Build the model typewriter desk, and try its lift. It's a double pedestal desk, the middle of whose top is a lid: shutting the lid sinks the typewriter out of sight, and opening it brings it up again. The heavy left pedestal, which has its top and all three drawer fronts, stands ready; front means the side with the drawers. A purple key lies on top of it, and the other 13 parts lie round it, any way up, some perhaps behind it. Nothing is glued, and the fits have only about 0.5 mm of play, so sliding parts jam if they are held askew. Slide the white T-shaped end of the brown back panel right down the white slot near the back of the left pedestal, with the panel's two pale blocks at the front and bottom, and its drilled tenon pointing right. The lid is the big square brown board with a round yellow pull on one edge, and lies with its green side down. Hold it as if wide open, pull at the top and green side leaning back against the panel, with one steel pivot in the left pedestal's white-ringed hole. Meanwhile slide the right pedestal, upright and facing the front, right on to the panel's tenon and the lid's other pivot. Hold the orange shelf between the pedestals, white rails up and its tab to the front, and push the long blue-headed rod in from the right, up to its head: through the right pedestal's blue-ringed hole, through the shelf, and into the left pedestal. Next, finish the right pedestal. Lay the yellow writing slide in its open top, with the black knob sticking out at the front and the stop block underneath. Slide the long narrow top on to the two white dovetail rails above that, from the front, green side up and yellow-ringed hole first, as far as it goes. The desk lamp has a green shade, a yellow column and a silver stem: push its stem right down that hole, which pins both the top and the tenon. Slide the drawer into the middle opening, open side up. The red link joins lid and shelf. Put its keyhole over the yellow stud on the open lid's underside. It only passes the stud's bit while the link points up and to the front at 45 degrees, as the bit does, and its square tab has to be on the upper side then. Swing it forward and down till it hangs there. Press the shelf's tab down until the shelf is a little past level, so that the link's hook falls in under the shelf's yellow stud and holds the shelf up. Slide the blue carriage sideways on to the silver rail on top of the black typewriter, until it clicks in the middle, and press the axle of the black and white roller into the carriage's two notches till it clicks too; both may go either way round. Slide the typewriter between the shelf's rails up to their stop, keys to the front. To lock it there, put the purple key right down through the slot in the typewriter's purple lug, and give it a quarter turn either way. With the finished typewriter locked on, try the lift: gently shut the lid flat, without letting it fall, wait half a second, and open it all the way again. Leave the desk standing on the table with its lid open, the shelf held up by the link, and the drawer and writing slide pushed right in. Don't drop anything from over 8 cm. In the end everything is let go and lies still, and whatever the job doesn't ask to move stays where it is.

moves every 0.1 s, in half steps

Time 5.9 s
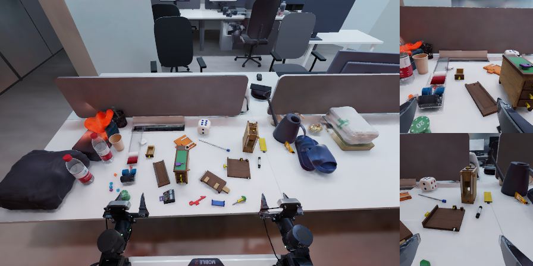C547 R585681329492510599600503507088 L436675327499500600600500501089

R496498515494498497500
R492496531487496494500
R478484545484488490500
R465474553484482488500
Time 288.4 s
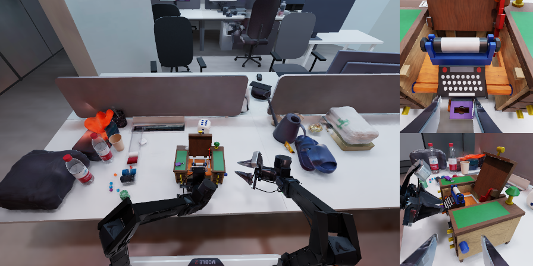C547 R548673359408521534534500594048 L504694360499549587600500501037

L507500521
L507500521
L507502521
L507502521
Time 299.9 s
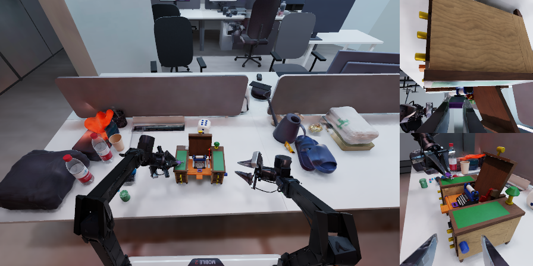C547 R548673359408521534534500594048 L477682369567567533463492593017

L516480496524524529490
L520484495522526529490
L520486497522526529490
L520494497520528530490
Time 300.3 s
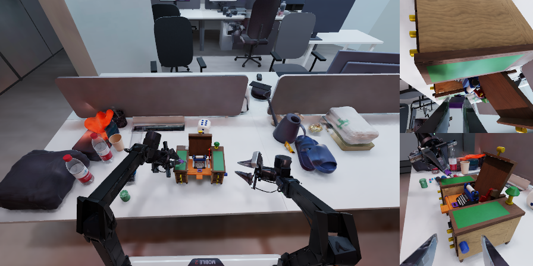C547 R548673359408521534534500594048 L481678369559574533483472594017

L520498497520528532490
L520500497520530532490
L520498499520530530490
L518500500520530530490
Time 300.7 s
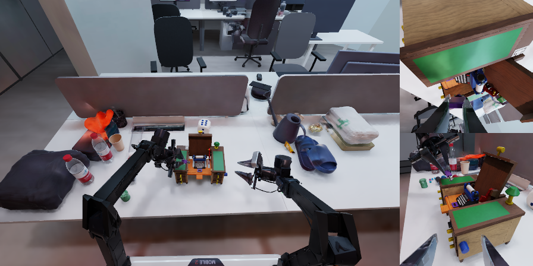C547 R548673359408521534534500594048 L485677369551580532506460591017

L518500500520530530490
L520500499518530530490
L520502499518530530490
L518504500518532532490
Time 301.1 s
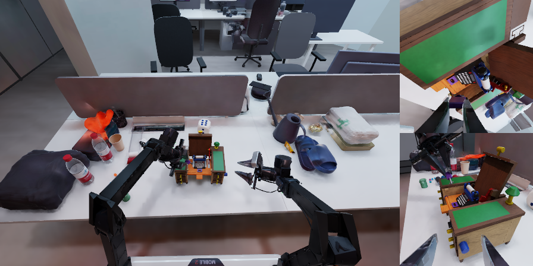C547 R548673359408521534534500594048 L489677369543584532530453583017

L518502500518532532490
L518502500518532532490
L518504500518532530490
L516504502518532530490
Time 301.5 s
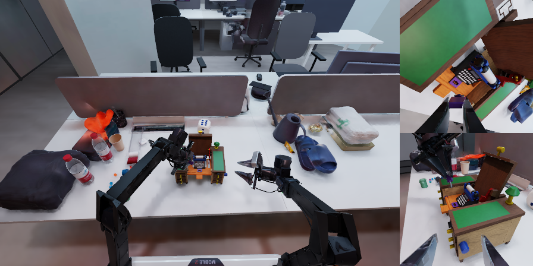C547 R548673359408521534534500594048 L493677368535587534551452572017

L516504502516530530490
L516504502517530532490
L518506500517532532490
L516506502517532532490
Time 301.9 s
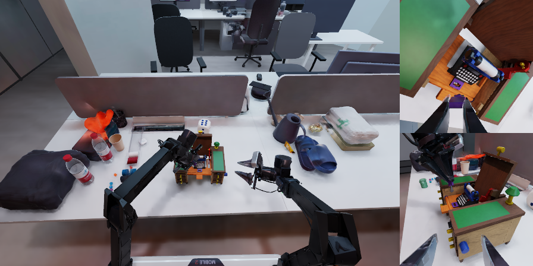C547 R548673359408521534534500594048 L498678368525590536573458553017

L516506502517532532490
L514506502517532532490
L514508502517532532490
L515508504515532532490
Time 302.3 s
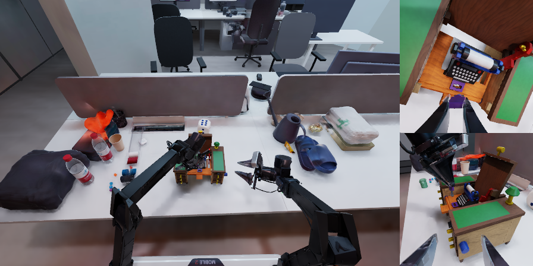C547 R548673359408521534534500594048 L501680368517590540589468534017

L515508504515530534490
L510510503515528532490
L506510503514526530490
L505506505511520523490
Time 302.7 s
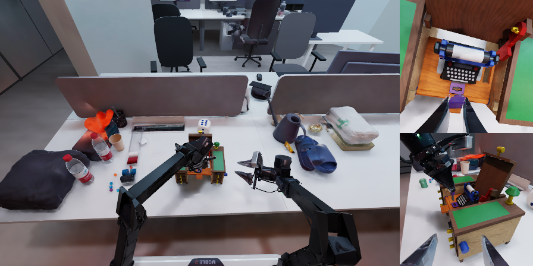C547 R548673359408521534534500594048 L504682368509590543597481518017

L505508505511520523490
L505510505511520525490
L503506506509516519490
L501506504508512515490
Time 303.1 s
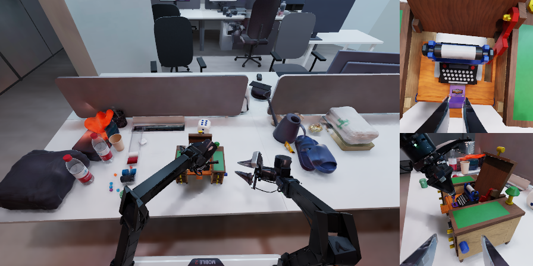C547 R548673359408521534534500594048 L505684368504589546600493505017

L497504505508510513490
L499500504506506511490
L501492506505502505490
L499494504
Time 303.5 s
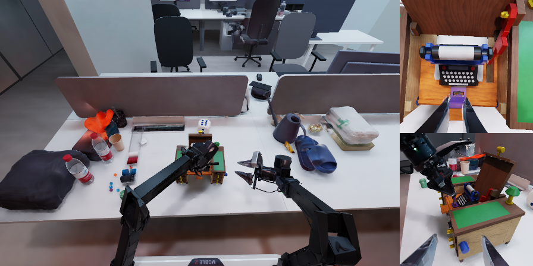C547 R548673359408521534534500594048 L505685368502588548600497502017

L496498503
L496498503
hold
hold
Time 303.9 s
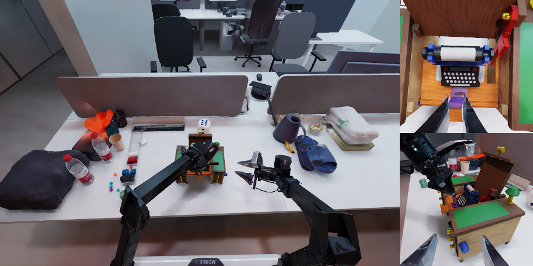C547 R548673359408521534534500594048 L505685368501588548600498502017

hold
hold
L500504500502504502490
L502508500504506501490
hold
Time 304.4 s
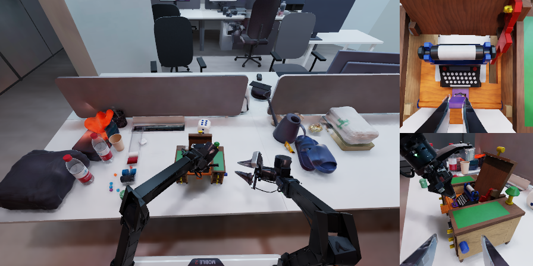C547 R548673359408521534534500594048 L505687368500587549600500500017

L502492502
L500492502
L500492502
L500494502
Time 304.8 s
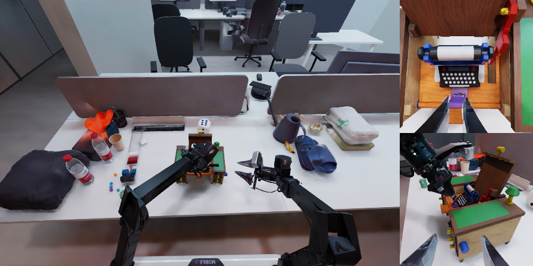C547 R548673359408521534534500594048 L505686368501587550600499499017

hold
hold
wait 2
L502506500
L502510500
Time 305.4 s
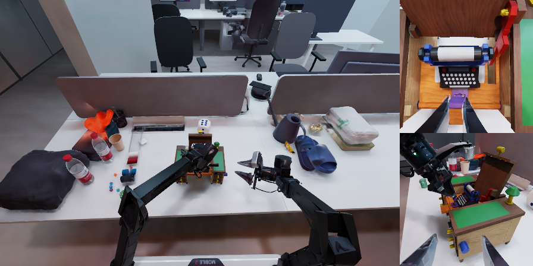C547 R548673359408521534534500594048 L505686368501587550600499499017

L502512500
L502512500
L502512500
L500512500
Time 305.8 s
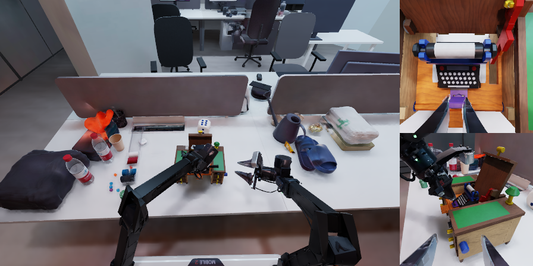C547 R548673359408521534534500594048 L505689368501587550600499499017

L500506500
hold
hold
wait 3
L500506500
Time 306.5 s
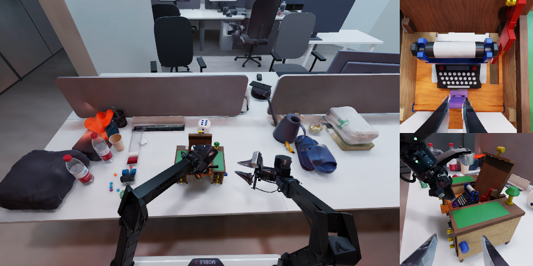C547 R548673359408521534534500594048 L505689368501587550600499499017

L500512500
L500514500
L500512502
L500506502
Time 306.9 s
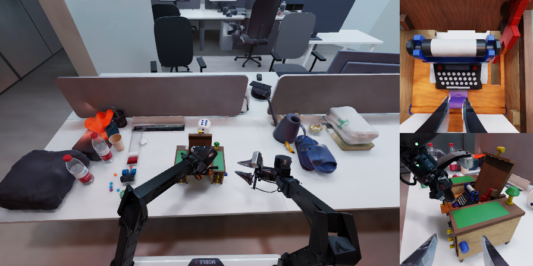C547 R548673359408521534534500594048 L505691368501586550600499499017

L500506500
L500506500
L500506500
L500506500
L500506500
L500506500
L500504500
L500504500
L500504500
L500504500
L500504500
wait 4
L500502500500508500490
L500500500502516500490
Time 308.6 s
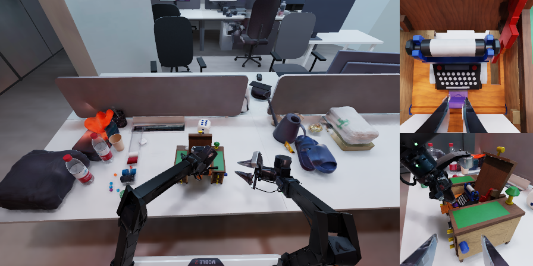C547 R548673359408521534534500594048 L505691368503586551600499497017

L504500499500528500490
L504502499500536500490
L504502499500542500490
L506502499500544500490
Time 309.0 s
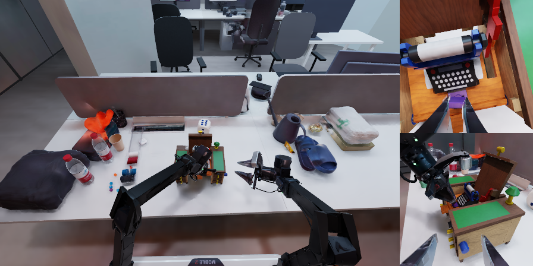C547 R548673359408521534534500594048 L505691368514586549597499476017

L506500499500546502490
L506500499500546502490
L506502497502546500490
L506502497502546500490
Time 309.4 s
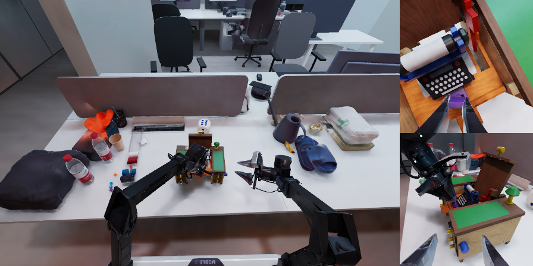C547 R548673359408521534534500594048 L506691368525586544589498454017

L506500499502546500490
L504502499502546502490
L504502499502546502490
L502502500502544502490
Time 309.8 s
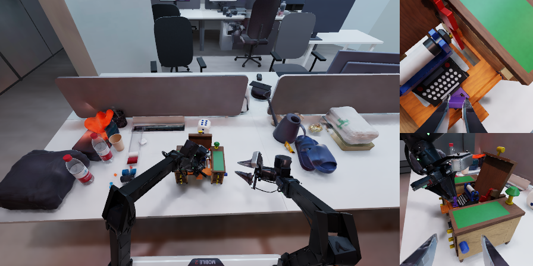C547 R548673359408521534534500594048 L506691367537586536573497431017

L502502500502544502490
L502502500503544504490
L502502500503546504490
L502502500503546504490
